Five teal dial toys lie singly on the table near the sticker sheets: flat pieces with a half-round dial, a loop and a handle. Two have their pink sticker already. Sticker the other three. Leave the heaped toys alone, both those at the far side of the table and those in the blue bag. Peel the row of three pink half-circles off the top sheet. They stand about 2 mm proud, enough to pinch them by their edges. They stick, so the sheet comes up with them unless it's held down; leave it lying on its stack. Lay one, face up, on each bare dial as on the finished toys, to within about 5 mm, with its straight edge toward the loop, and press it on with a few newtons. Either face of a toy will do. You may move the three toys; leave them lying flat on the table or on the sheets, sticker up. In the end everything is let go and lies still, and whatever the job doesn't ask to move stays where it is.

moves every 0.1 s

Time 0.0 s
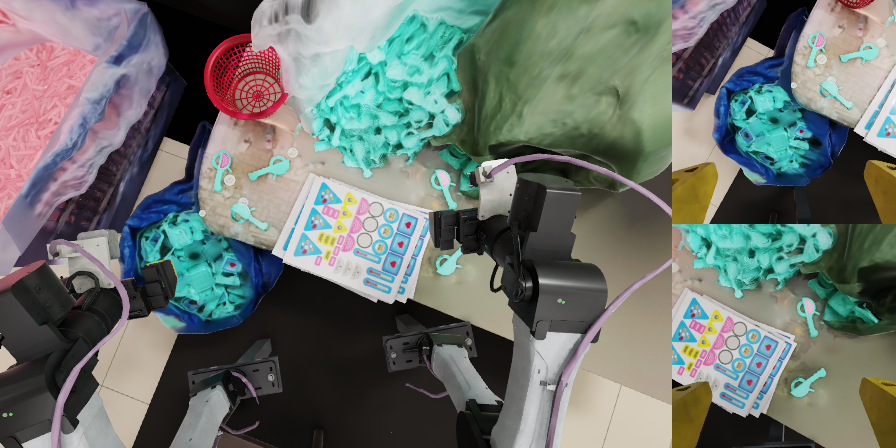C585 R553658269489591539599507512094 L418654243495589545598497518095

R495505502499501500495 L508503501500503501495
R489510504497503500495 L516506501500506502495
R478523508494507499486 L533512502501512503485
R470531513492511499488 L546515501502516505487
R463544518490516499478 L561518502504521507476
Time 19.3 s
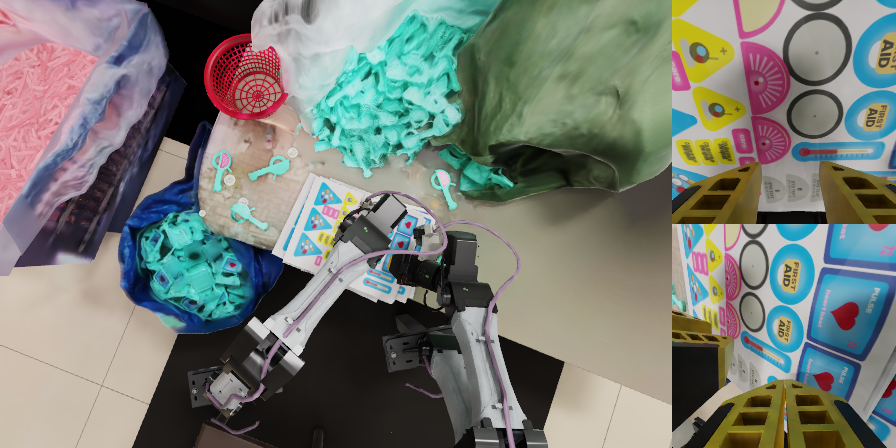C585 R528719248436574521573567485000 L508718254499600495594500465037

R497495504504497502500 L500487506502499497500
R498496503503498501500 L500490503
R499497502 L501491501
R500498502 L502491501
R500498501 L502491501
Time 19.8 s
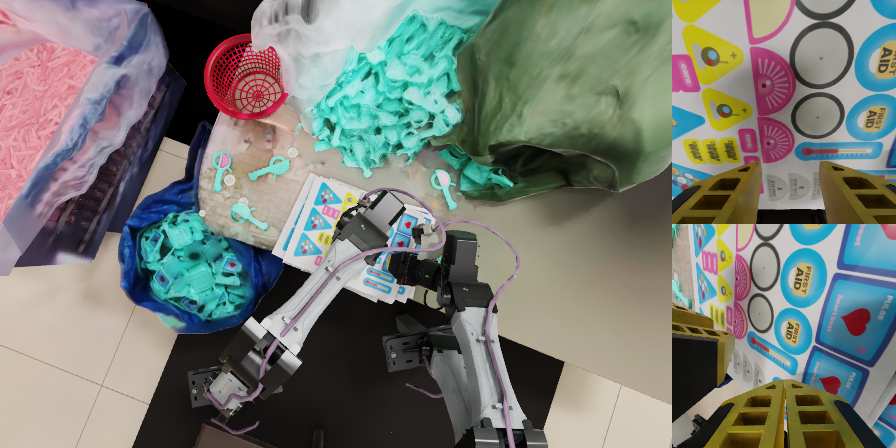C585 R528718248435573522572568488000 L508717255500600495594499466037

R500498501 L502492502
R500498501 L501495501
hold
hold
L500502500
L500502500
L500502500
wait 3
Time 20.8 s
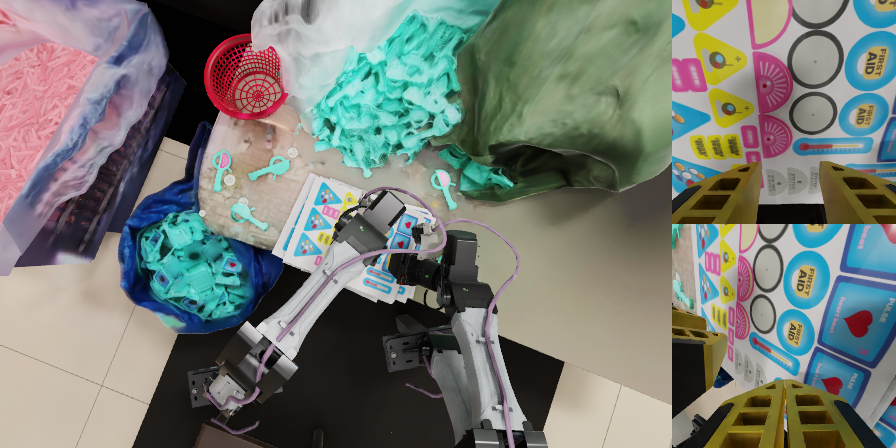C585 R527718248435572522572568489000 L508714255501600497594498466037

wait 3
R500506500 L498508501
R500512501 L495514502
R499517501 L493521503
R499522500 L491526503
R499523498 L493524504
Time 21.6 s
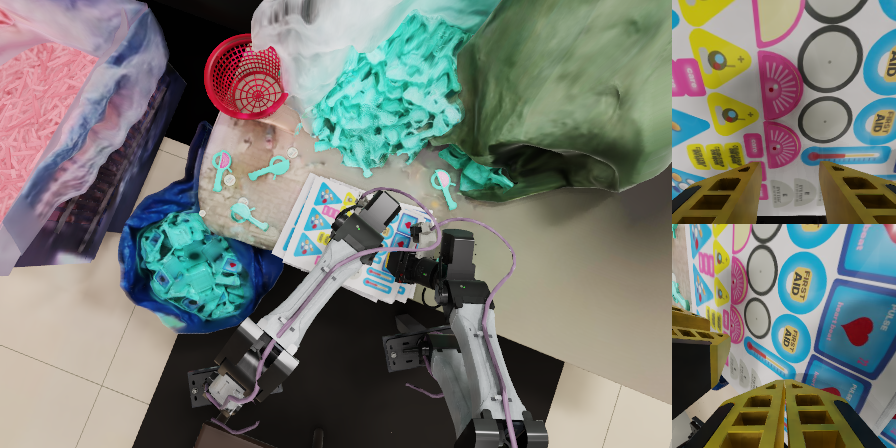C585 R527721249434572522572569489000 L507718256501600497594498466037

R500522499 L496523504
R502519498499501499500 L497522501499500501500
R504518496498501497500 L496524498497500502500
R505518494497502496500 L495523497497500503500
R506519491496502496500 L494523496496500503500
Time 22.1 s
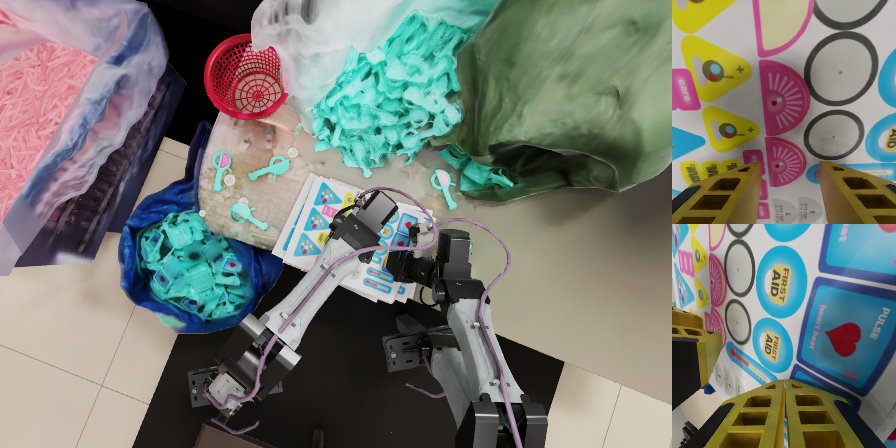C585 R527725249435573522573568488000 L507722257502600498594497466037

R505517491496502497500 L494520496496500503500
R504513492497501497500 L495518496497500503500
R504513492497501497500 L495517497497500503500
R504513492497501497500 L495516496497500503500
R504513492497501497500 L495516496497500503495
R504513492497501497500 L495516496497500502495
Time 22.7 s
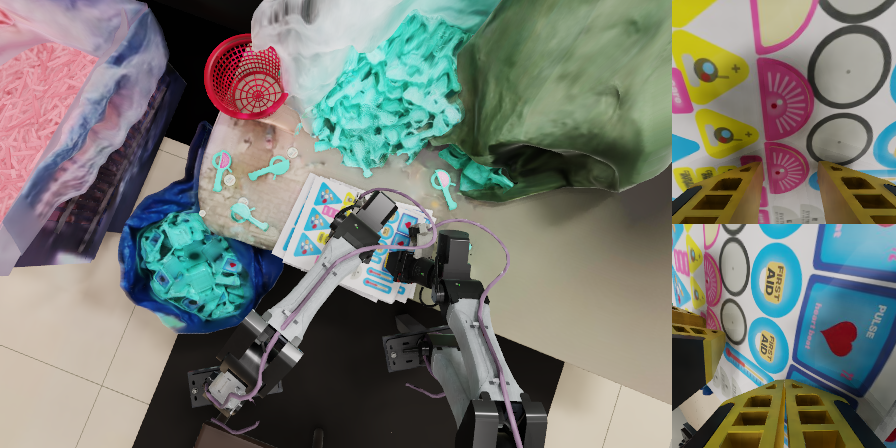C585 R527725249435573522573568488000 L506723256501600497594498466034

R504513492497501497500 L495514496497500502492
R504512492496501497500 L496512497497500502494
R504512492496501497500 L496512496497500502491
R504512492496501497500 L496512496497499502494
R504512492496501497500 L496513496497499502490
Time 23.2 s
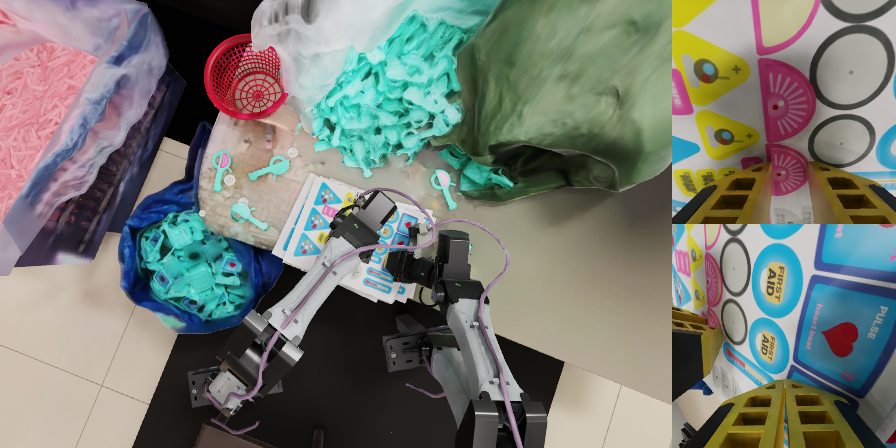C585 R527725249435573522572568488000 L506724256501600497594498465021

R504512492496501497500 L495513496497499502493
R504512492496501497500 L496510497498499502491
R504512492496501497500 L498507497499500502493
R504512492496501497500 L499502499500500501493
R504512492496501497500 L500496500500500500494
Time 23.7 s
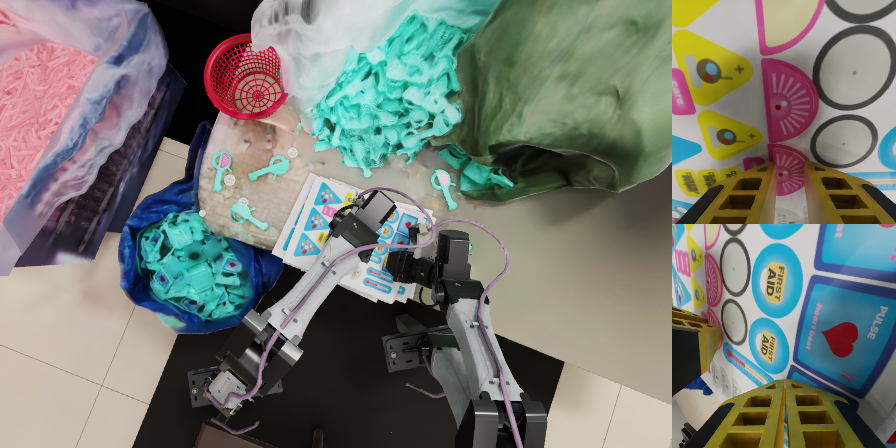C585 R527725249435573522572568488000 L506724257501600497594498466017

R504512492496501497500 L501489499500500500504
R504512492496501497500 L501481499
R504512492496501497500 L500474499
R504512491496501497500 L500467499
R504512491496501497500 L501471499
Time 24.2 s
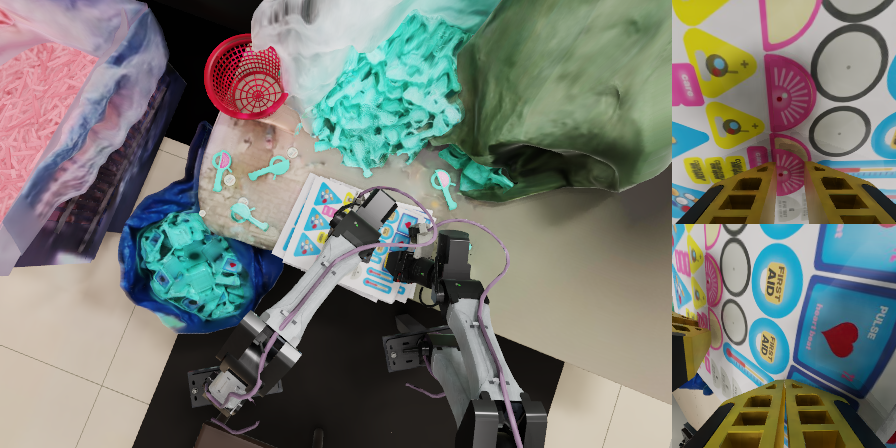C585 R527725249435573522572568488000 L506721256500600495594498466017

R504512491496501497500 L501476500
R504512491496501497500 L501481500
R504512491496501497500 L502482501
R504512491496501497500 L503482502502500498500
R504512491496501497500 L503482503503500498500
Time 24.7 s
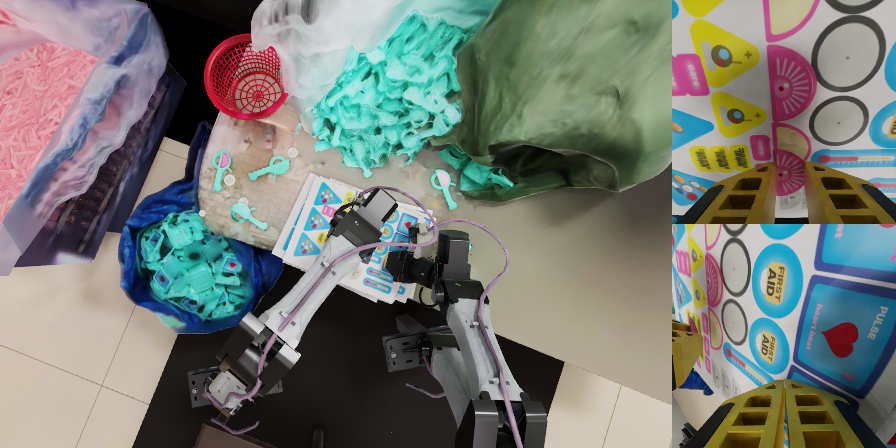C585 R527725249435573522572568488000 L505719256499600494594499466017

R504512491496501497500 L503483503503500498500
R504512491496501497500 L503487502503500498500
R504512491496501497500 L502488501
R504512491496501497500 L502491501
R504512491496501497500 L501495501
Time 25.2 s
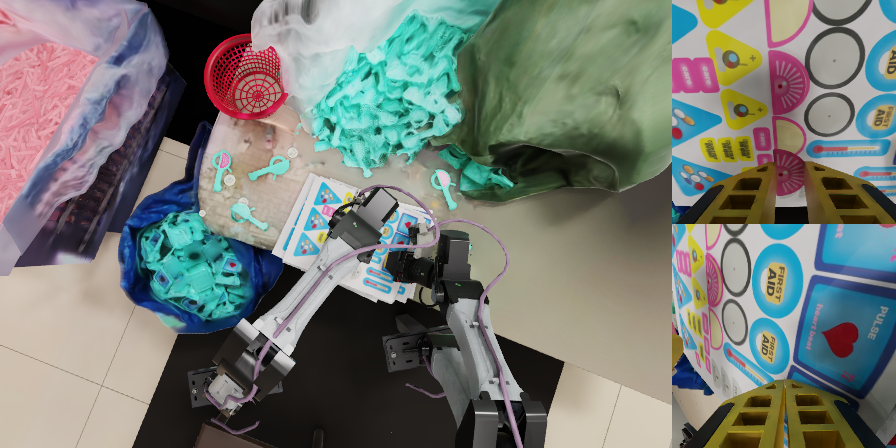C585 R527725249435573522572568488000 L506715256501600496594498466017

R504512491496501497500
R504512491496501497500
R504512491496501497500
R505512491496501497500
R505512491496501497500
R504512491496501497500
R504512491496501497500
R504512491496501497500
R505512491496501497500
R505512491496501497500
R504512491496501497500 L495498506500503501500
R504512491496500497500 L490495511501506501500
R504512491496501497500 L478492524502512502500
R505512491496501496500 L466491535503517503500
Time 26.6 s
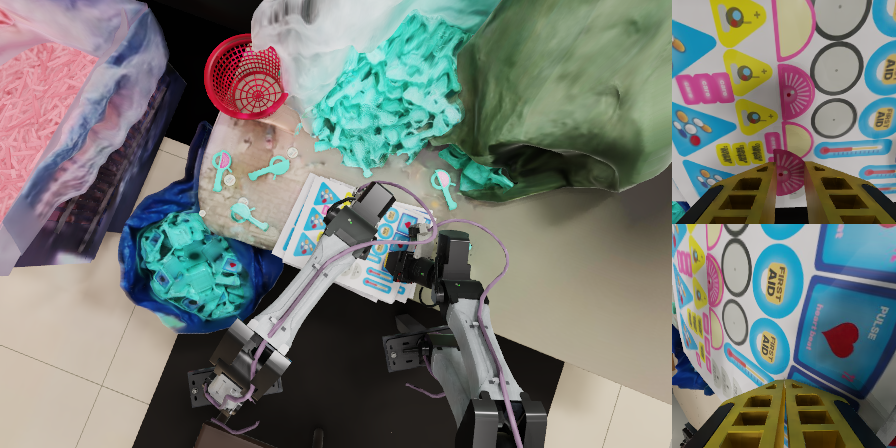C585 R527725249435572522572569488000 L505714259502600498592497462017

R505512491496501496500 L453493548505525505500
R505512491496501496500 L445498555505531506500
R505512491496501496500 L442506557505536507500
R505512491496501496500 L442514558505538507500
R505512491496501496500 L446520556505540506500
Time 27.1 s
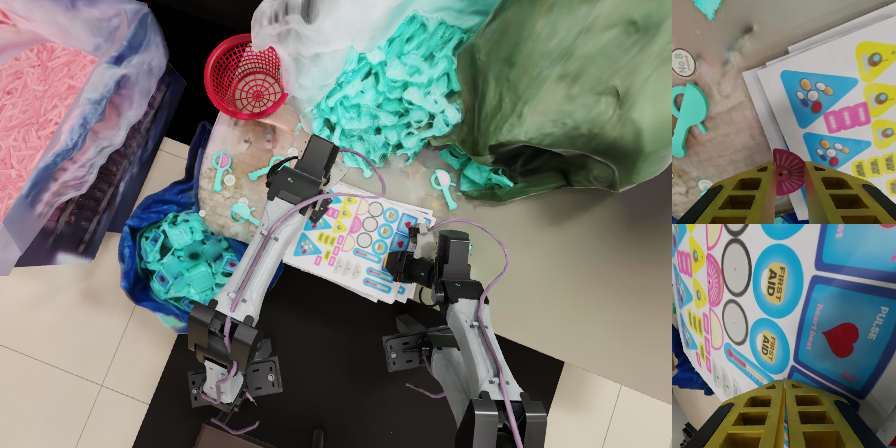C585 R527725249435572522572569488000 L480709284500600509575507434017

R505512491496501496500 L451522557505540504500
R505512491496501496500 L461523551505536503500
R505512491496501496500 L469524544505532502500
R505512491496501496500 L482524529503526500500
R505512491496501496500 L492523520501521499500
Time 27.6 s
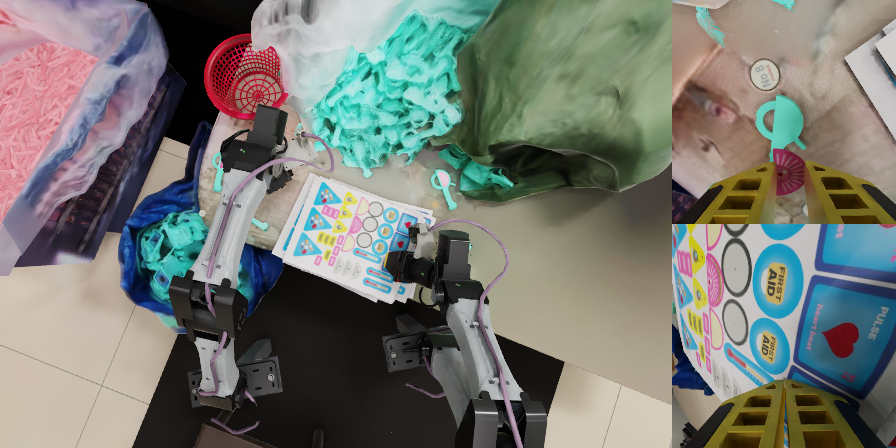C585 R527725249435572522572569488000 L462714301498599516549515414017

R505512491496501496500 L501518512500514498500
R505512491496501496500 L505514508500509497500
R505512491496501496500 L506512505499506497500
R505512491496501496500 L506512503499504497500
R505512491496501496500 L505512503499503497500
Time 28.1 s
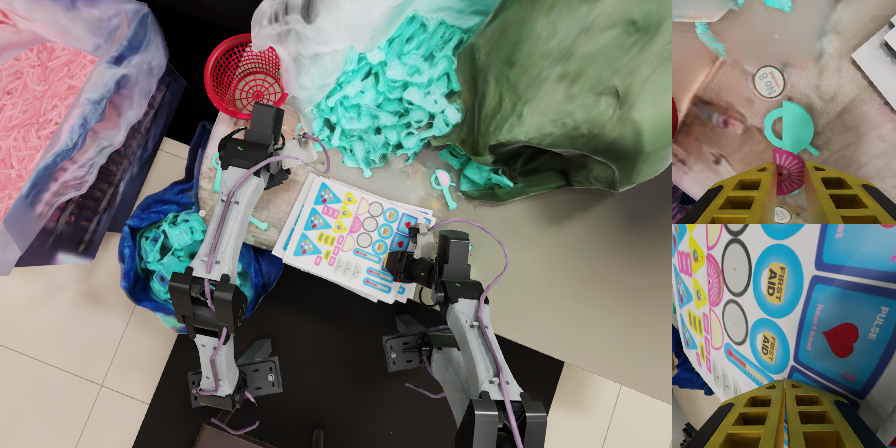C585 R527725249435572522572569488000 L462716303500598518541516410017

R505512491496501496500 L505513502498502498500
R505512491496501496500 L504512501498501498500
R505512491496501496500 L502510500
R505512491496501496500 L501503500
R505512491496501496500
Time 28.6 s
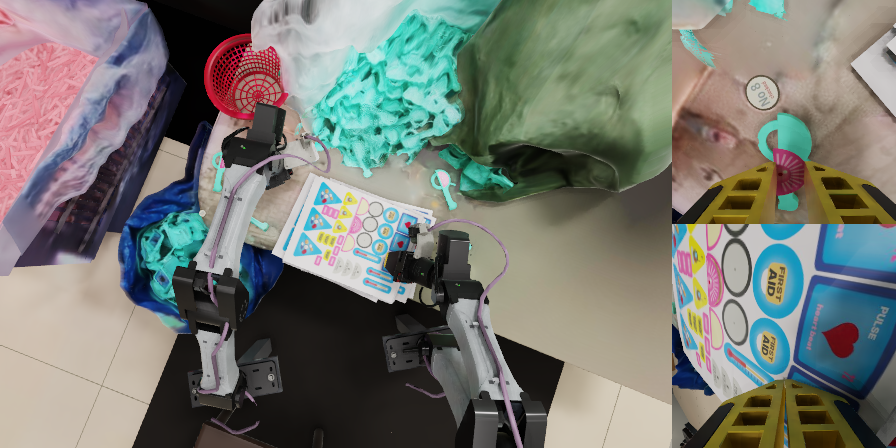C585 R527725249435572522572569488000 L463719304502599516540514409017

R505512491496501496500
R505512491496501496500
R505512491496501496500
R505512491496501496500
R505512491496501496500
R505512491496501496500
R505512491496501496500 L499502500
R505512491496501496500 L499506500500501500500
R505512491496501496500 L498510500
R505512491496501496500 L498515499
R505512491496501496500 L498518497499502501500
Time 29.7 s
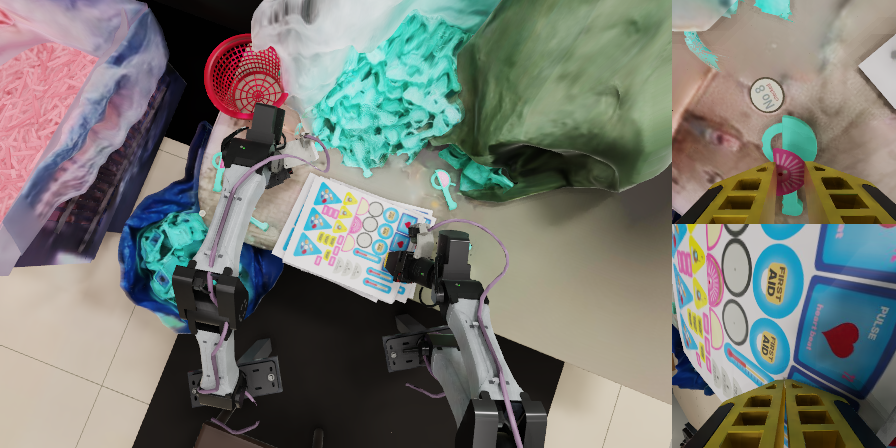C585 R527725249435572522572569488000 L463720305503598518539515409017

R505512491496501496500 L499519497
R505512491496501496500 L499517497
R505512491496501496500 L499514498
R505512491496501496500 L499513497
R505512491496501496500 L499513497
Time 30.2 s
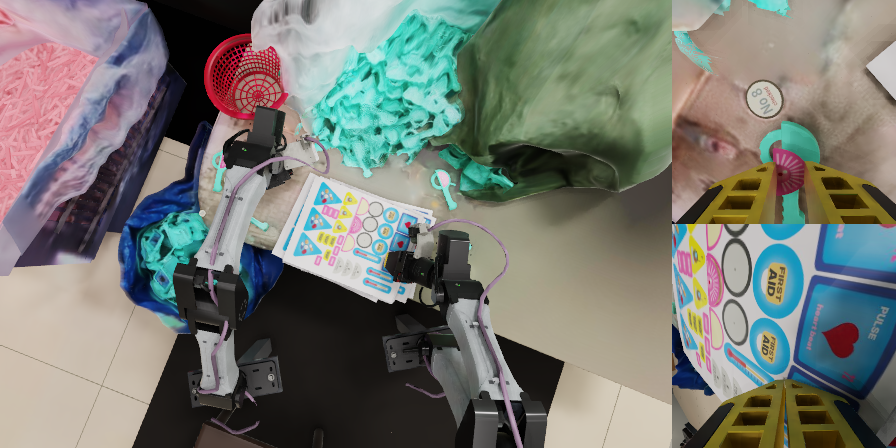C585 R527725249435572522572569488000 L463723305503598519538516409017

R505512491496501496500 L499512496
R505512491496501496500 L499512495497500501500
R505512491496501496500 L499512495497500501500
R505512491496501496500 L499512495497500501500
R505512491496501496500 L499510495
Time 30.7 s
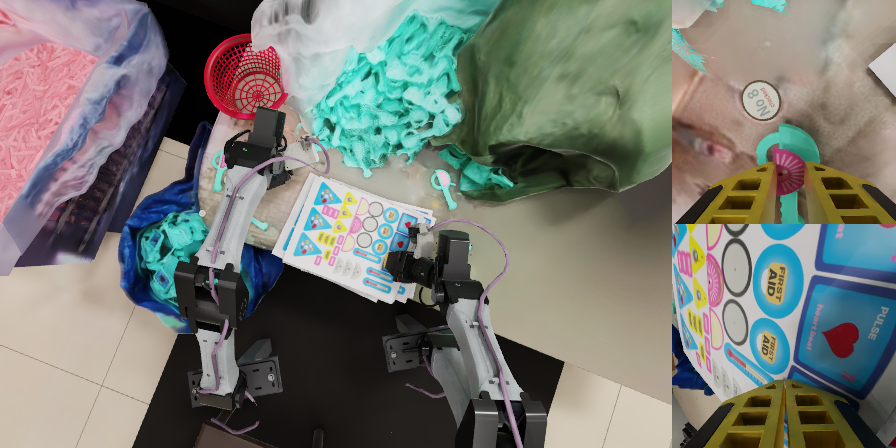C585 R527725249435572522572569488000 L463724305503598518538515409017

R505512491496501496500 L499507496
R505512491496501496500 L499502498
R505512491496501496500
R505512491496501496500
R505512491496501496500
R505512491496501496500
R505512491496501496500
R505512491496501496500
R505512491496501496500 L500499500500500500514
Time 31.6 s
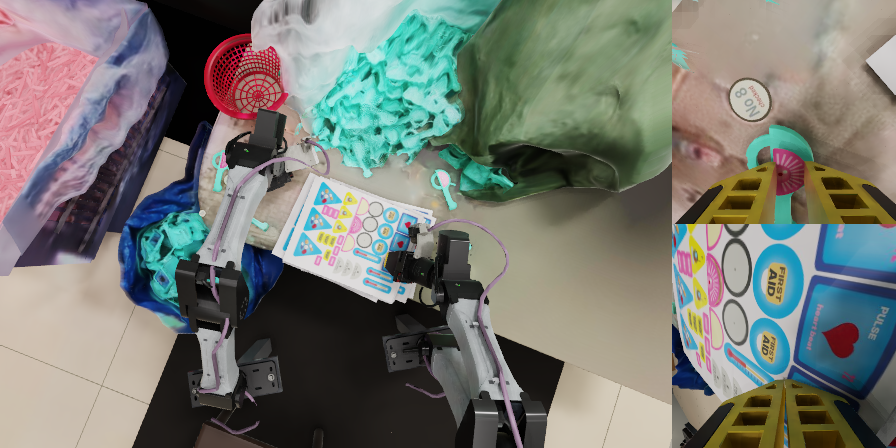C585 R527725249435572522572569488000 L463726304502599516538514409019

R505512491496501496500 L500499500500500500513
R505512491496501496500 L500494501500500500509
R505512491496501496500 L500489500
R505512491496501496500 L500484501
R505512491496501496500 L500480502
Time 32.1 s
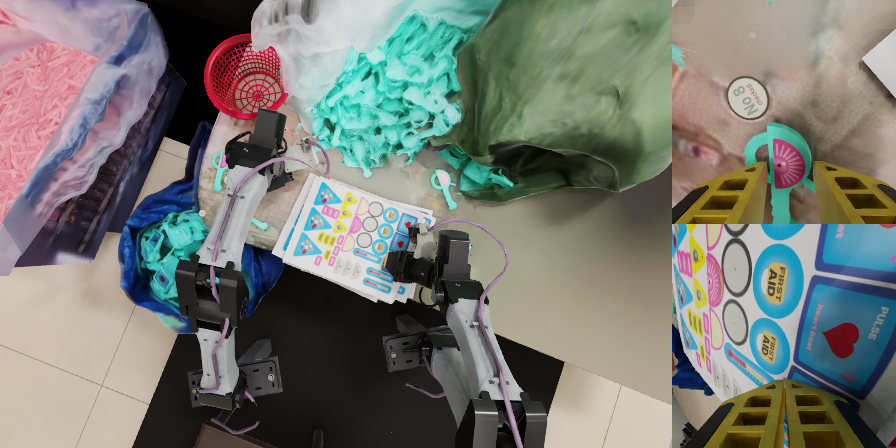C585 R527725249435572522572569488000 L463725304502599515538513408029

R505512491496501496500 L501480503
R505512491496501496500 L500483503
R505512491496501496500 L502488504501500500479
R505512491496501496500 L505492506502500500479
R505512491496501496500 L505499505502500500487
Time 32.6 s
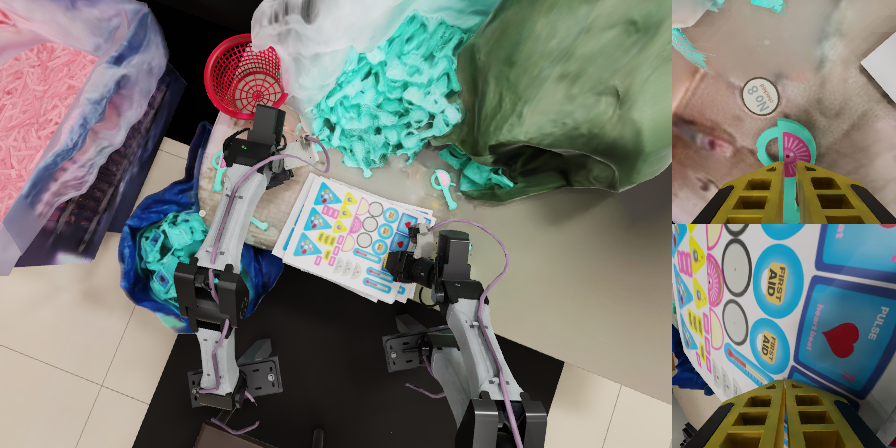C585 R527725249435572522572569488000 L463722305502599516538514409006

R505512491496501496500 L503507503
R505512491496501496500 L502512502
R505512491496501496500 L502516501
R505512491496501496500 L501520497498500500500
R505512491496501496500 L500524493496500501500
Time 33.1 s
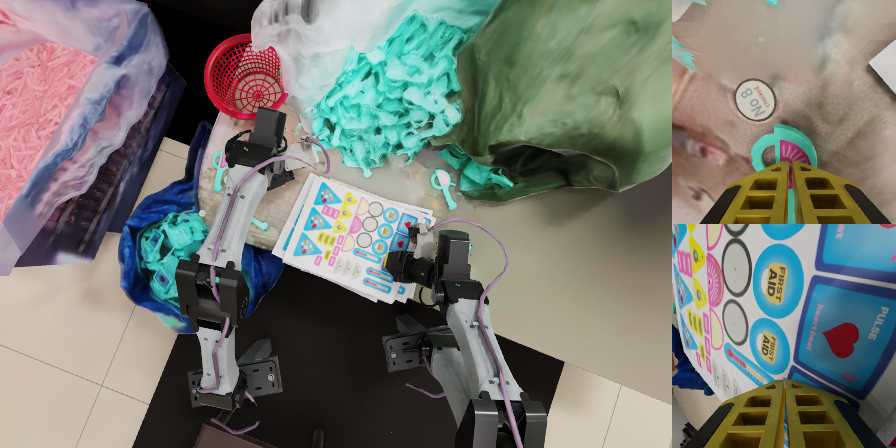C585 R527725249435572522572569488000 L463725305502599516538514409002

R505512491496501496500 L500527490494500501500
R505512491496501496500 L500530488493500501500
R505512491496501496500 L500529489493500501500
R505512491496501496500 L500528489493500501500
R505512491496501496500 L501520492495500501500
R505512491496501496500 L502513496497500500500
R505512491496501496500 L502513495
R505512491496501496500 L501513495
R505512491496501496500 L502513495
R505512491496501496500 L502513495
R505512491496501496500 L502513495
R505512491496501496500 L502513495
R505512491496501496500 L502514495
R505512491496501496500 L502513495
R505512491496501496500 L501513495
R505512491496501496500 L501513495
R505512491496501496500 L502513495
R505512491496501496500 L502513495
R505512491496501496500 L502513495
R505512491496501496500 L501507497
R505512491496501496500 L500500500
R505512491496501496500 L500491500
R505512491496501496500 L501482501
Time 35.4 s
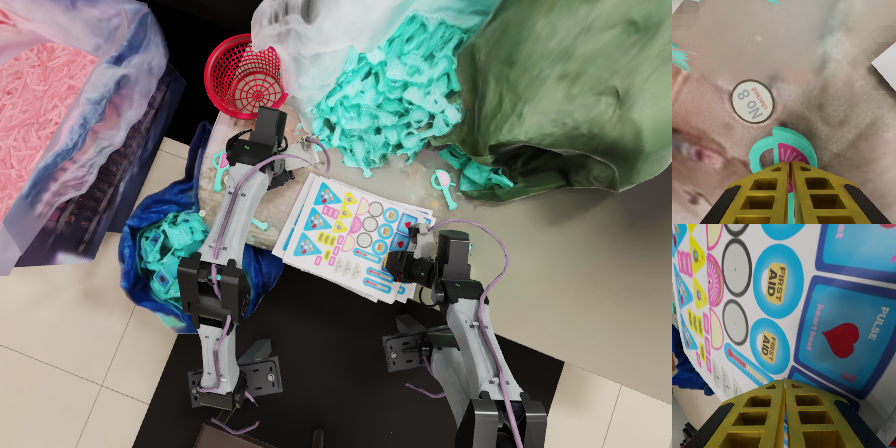C585 R527725249435572522572569488000 L463725305502599515538513408002

R505512491496501496500 L512475491497494500507
R505512491496501496500 L523471482496487500507
R505512491496501496500 L541471466494476500518
R505512491496501496500 L559466454494469500515
R505512491496501496500 L570462448495463499521
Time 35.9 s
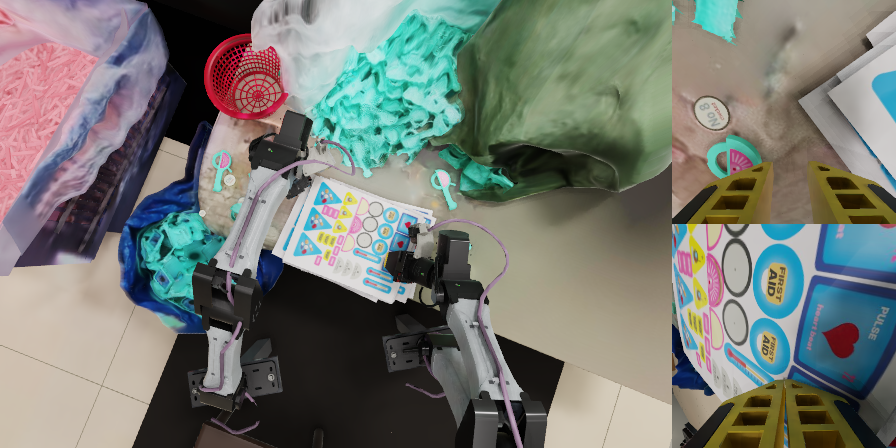C585 R527725249435572522572569488000 L476721295498600506554506416025

R505512491496501496500 L570461446495459499514
R505512491496501496500 L563468447495456498508
R505512491496501496500 L558475449495455498500
R505512491496501496500 L548484455496459497500
R505512491496501496500 L543487462497464497500
